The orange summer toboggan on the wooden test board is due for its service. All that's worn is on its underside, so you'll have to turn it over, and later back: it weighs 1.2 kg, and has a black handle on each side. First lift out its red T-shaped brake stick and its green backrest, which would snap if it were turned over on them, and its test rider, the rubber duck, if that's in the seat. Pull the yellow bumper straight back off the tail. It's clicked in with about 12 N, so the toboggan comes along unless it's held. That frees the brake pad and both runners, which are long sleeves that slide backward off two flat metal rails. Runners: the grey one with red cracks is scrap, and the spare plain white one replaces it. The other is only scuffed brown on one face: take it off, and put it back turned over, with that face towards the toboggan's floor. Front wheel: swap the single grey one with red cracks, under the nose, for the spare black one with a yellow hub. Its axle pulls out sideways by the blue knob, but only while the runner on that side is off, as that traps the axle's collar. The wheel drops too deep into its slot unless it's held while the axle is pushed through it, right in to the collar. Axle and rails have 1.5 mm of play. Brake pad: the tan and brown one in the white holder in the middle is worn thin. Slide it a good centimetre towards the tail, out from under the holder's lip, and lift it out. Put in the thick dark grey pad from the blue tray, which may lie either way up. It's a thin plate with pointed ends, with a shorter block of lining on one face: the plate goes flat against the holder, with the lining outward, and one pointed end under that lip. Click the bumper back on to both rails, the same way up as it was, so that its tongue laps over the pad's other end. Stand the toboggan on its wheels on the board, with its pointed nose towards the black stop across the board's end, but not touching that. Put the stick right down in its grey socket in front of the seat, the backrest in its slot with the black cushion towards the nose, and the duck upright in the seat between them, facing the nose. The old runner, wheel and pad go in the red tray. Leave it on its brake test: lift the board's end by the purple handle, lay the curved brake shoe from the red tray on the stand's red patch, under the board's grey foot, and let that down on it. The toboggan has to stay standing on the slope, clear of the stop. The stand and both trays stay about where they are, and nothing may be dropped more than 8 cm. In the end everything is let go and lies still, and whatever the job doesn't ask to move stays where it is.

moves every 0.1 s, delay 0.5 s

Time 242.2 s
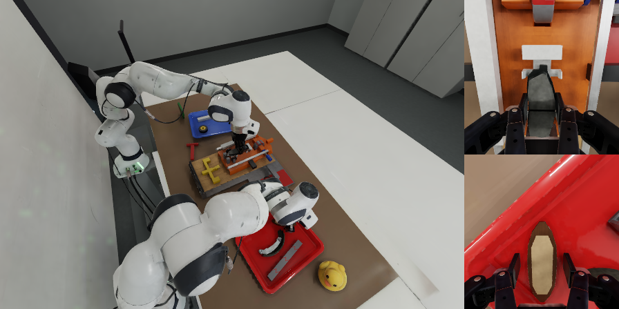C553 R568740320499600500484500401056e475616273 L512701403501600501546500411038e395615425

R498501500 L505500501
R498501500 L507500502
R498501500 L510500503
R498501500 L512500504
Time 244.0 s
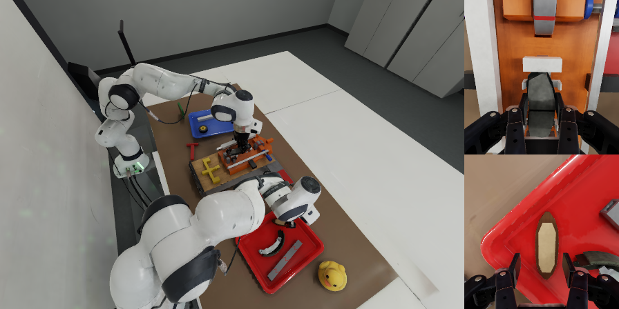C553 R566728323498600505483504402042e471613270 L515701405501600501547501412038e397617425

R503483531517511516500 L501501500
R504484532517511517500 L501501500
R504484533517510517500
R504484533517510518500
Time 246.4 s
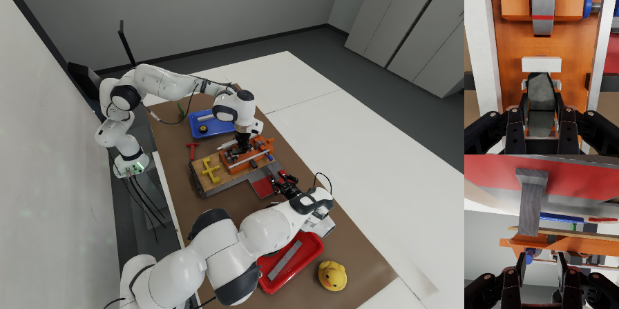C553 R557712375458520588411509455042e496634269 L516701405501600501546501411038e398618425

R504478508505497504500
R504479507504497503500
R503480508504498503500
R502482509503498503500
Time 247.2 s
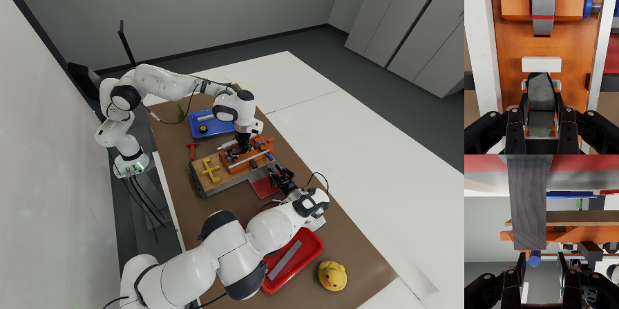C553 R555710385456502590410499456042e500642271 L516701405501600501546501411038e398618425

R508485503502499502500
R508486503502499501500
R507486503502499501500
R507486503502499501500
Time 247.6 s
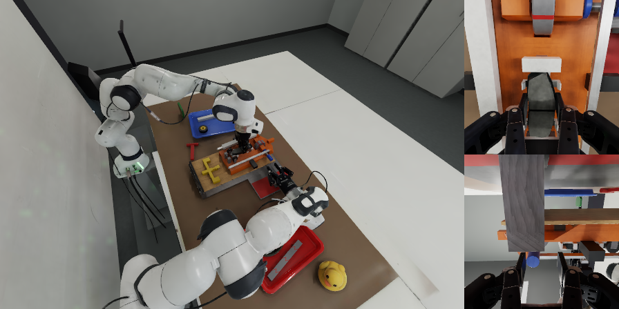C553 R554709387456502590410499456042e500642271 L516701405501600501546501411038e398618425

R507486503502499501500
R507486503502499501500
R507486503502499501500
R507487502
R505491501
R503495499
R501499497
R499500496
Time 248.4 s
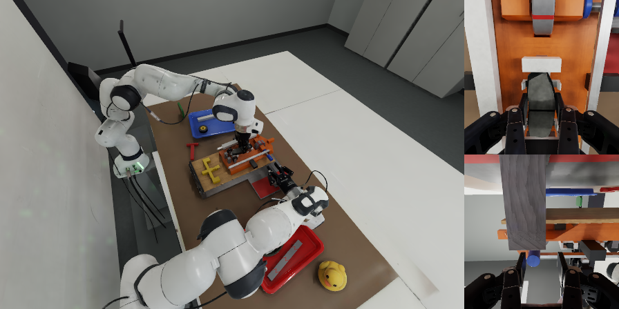C553 R554709387456501590410499456042e500643272 L516701405501600501546501411038e398618425

R498501496
R497500497
R497499498
R496499499
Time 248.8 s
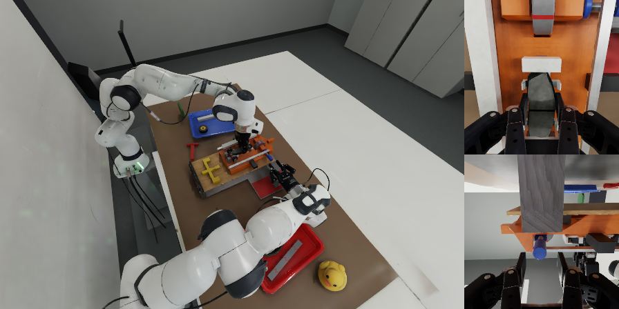C553 R556706388456500590410499456042e500643272 L516701405501600501546501411038e398618425

R496499498
R496500498
R497500498
R497500498
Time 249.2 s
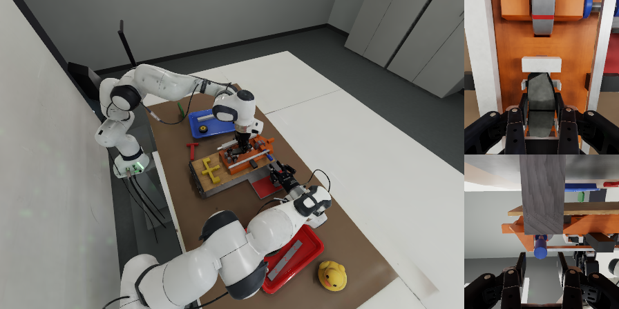C553 R557706388456499590410499456042e501644271 L516701405501600501546501411038e398618425

R496500504 L500498500
R495500510 L501497500
R492500517 L501497500500500500518
R489501523 L501497500500500500518
R488503525 L501497500500500500518
R488504527 L499498500500500501511
R492504520 L495496499
R496503513 L495495498
R499503506 L495485497
R501503503 L495475497
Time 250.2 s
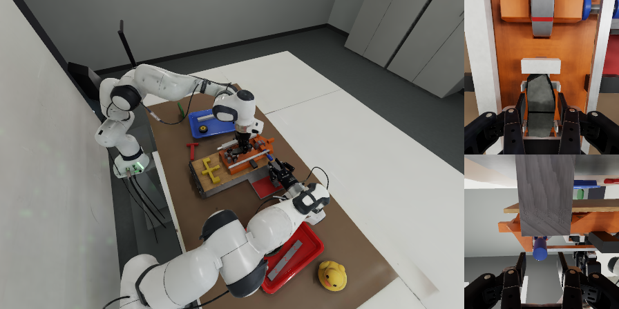C553 R554705392455497589411499454042e501645273 L518702406502600501546500411056e399618425

R500502502 L495463498
R500502502 L495454499
R500502501 L503458504501500500494
R500502501 L511465509503501498494
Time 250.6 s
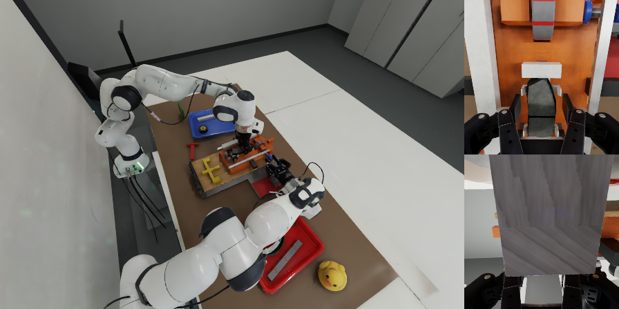C553 R552705397454498589411499454042e500646275 L518702406502600501546500411056e399619425

R500502501499500500460 L522475515504501496495
R500502501499500500460 L530484520506501495500
R500502501499500500460 L533489522507500495500
R499502501499500499475 L536492522507500494500
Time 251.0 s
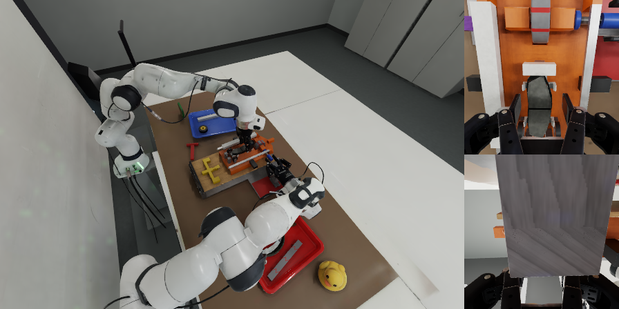C553 R552705397454498589411499454042e500646275 L519695406503600501546499411055e399619425

R499502500499500499480 L535492520507500494500
R499502500499500499480 L532491518507501495500
R499502500499500499480 L526495515507501496500
R499502500 L520499512506500497500
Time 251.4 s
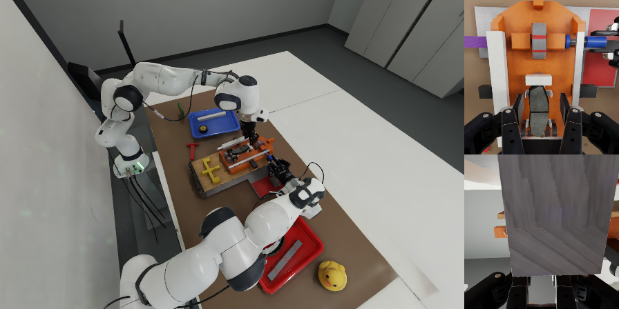C553 R553705397455498589411499454023e501646275 L526687409509600502545497411049e401620426

R499502500 L515502510505500497500
R499502500 L510501508505500498500
R499502501 L505501507504500499500
R499502501 L501500506504499500500
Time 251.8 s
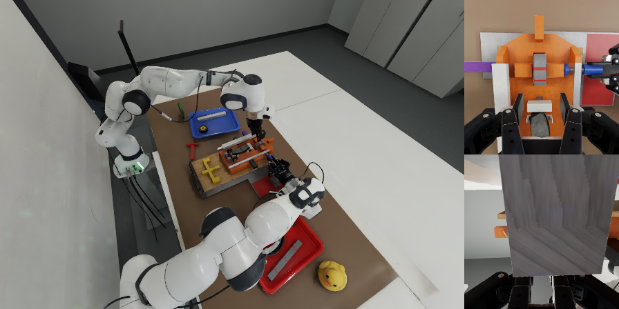C553 R553705397455498589411498454020e501646275 L536687414515599505545498411049e406625426

R499502500 L500501505504499500500
R499502500 L499503505504499500500
R499502500 L498504504503499501500
R499502500 L497502504503499501500
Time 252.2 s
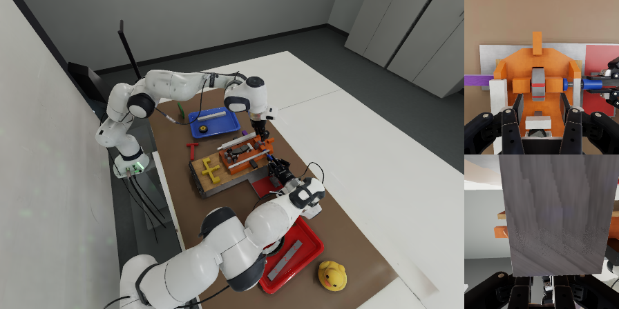C553 R553705397455498589411498454020e501646275 L541689416519598507544498410049e409628425

R499502500 L496499504503499501500
R499502500 L496497504503499501500
R499502500 L495495504503499501500
R499502500 L495495504503499500500
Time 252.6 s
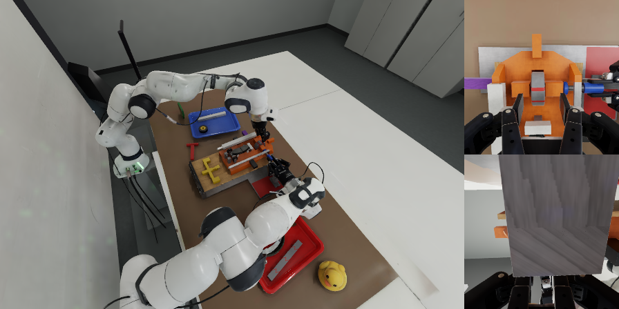C553 R553705397455498589411498454020e501646275 L542691416519598507544498410049e410629425

R499502500 L495495504503499500500
L495495504503499501500
L494496504503499501500
L494496504503499501500
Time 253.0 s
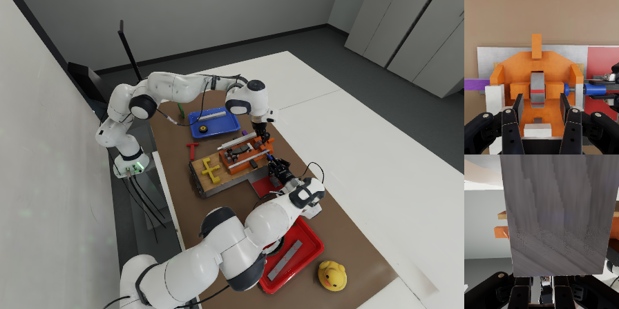C553 R553705397454498589411499454020e500646275 L542692416519598507544498410049e410630425

L494496504503499501500
L494496504503499501500
L494496504503499501500
L493496503503499501500
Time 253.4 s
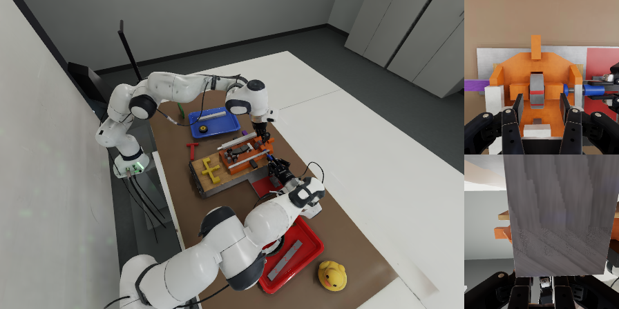C553 R553705397454499589411499454020e500646275 L543692416519598507544498410049e410630425

L493496501
L493496499
L493497498
L493497498
L493503497
L493509497
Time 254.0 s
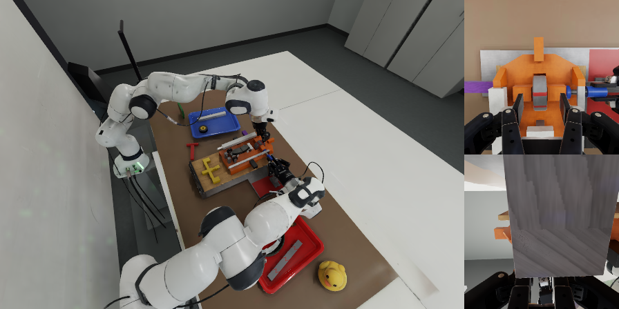C553 R553705397454499589411499454020e500646276 L543692418520598509544500410049e410630425

L493514497
L494515497
L495514497
L496511497
L496509497
L497508497
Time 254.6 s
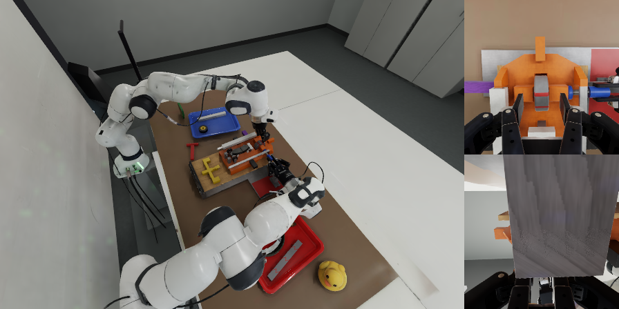C553 R553706397454499589411499454020e500646276 L542693418519598510544501410049e410630425

L497508497
L497507496
L497505496
L497502496
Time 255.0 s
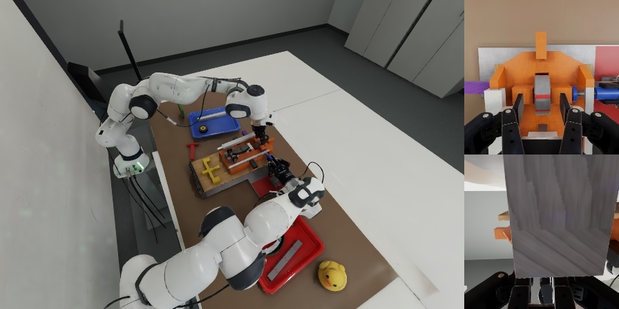C553 R553706397454499589411499454020e500646276 L542698418518598510543501410049e410630425

L497500496
L497499496
L497499496
L497499496
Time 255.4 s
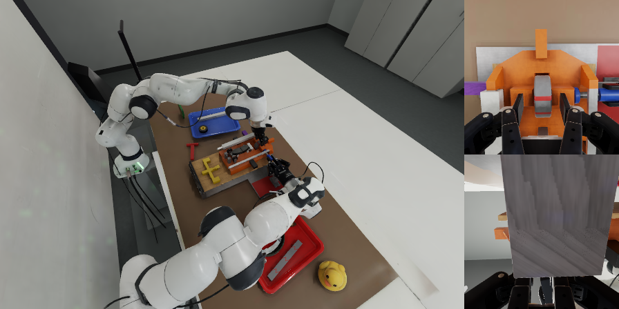C553 R553706397455499589411499455020e500646276 L542700418518598510543501410049e410630425

L497499496
L497499497
L497498498
L497498499
L497497500
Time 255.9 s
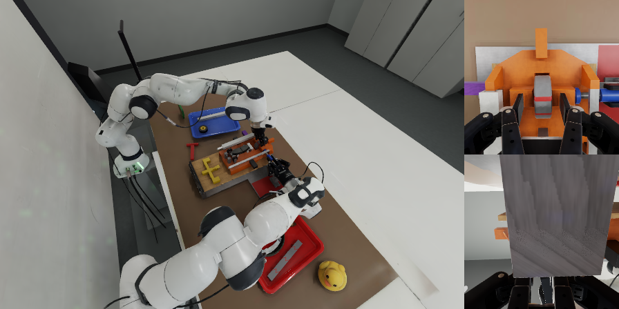C553 R553706397455499589411499455020e500646275 L542701418518598510544501410049e410630425

L497497500
L497497500
L497497500500500500460
L497498500500500500460
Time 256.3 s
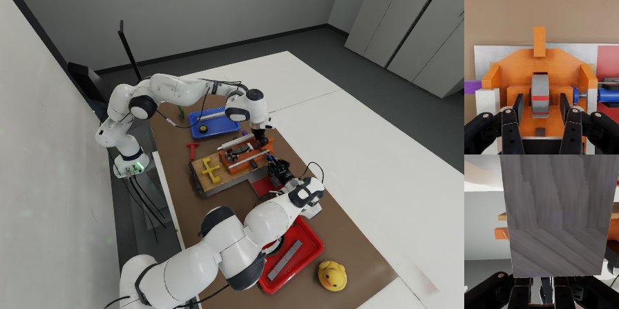C553 R553706397455499589411499455020e500646275 L542701417519598510545501411049e410630425

L498498501500500500460
L498499501499500500468
L499500500499500500477
L499500500499500500477
L499500500499500501477
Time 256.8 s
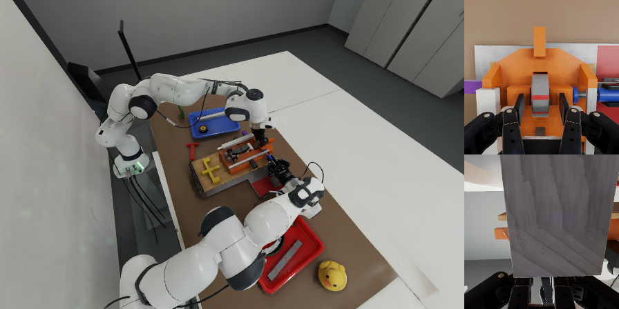C553 R553706397455499589411499455020e500645275 L541701417519598510545501411040e410630425

hold
hold
hold
hold
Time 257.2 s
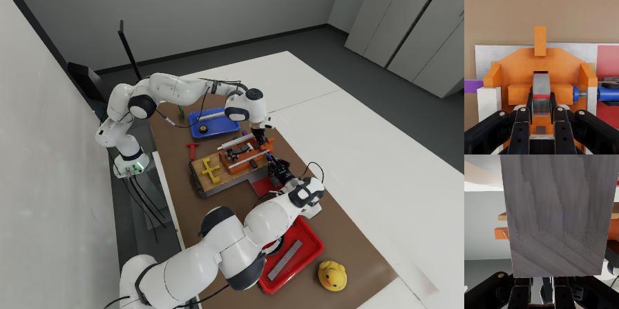C553 R553706397455499589411499455020e500645275 L541701417519598510545501411023e409629425

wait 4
R503500494
R506501488
R509501481
R513501475
R513501475
R515501470
R517501467
R518501465
R518500466
R518500467 L500501502
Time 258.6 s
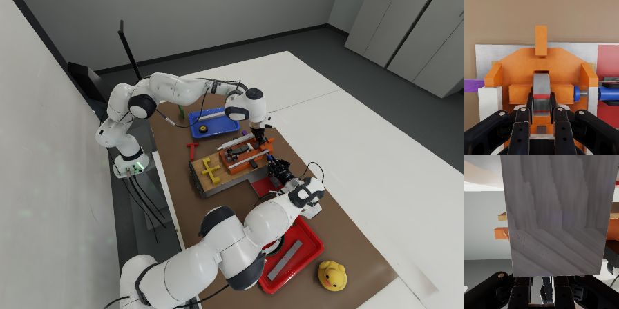C553 R553706397455499589411499455020e500645275 L541701417518598510545501411023e409629425

R518500468 L500501503
R518500468 L500501503
R517498470 L500501503
R517498471 L500501504
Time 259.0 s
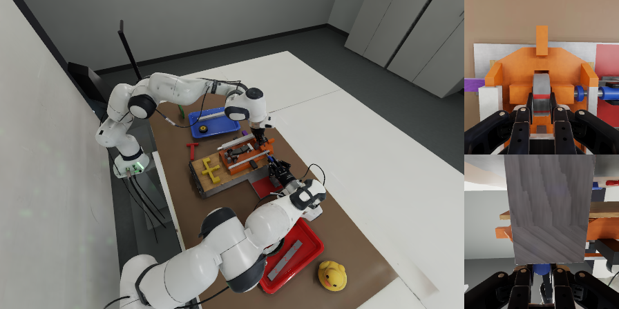C553 R554706394455498589411498455020e501645274 L541701417518598509545500411023e409629425

R517498471 L500501504
R517498471 L500501504
R517498471 L500501504
R517498471 L500501504
